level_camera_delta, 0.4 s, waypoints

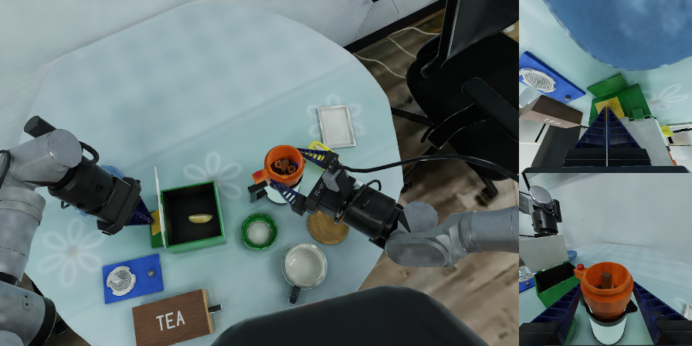R 56 722 315, -83 9 56, 56 -1 83, 86. L -249 806 216, 39 91 -13, 31 0 95, 4. Camera 867, 0 92 38, 100 0 0

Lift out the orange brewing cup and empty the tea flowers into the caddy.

R420451498535484483486 L500500500
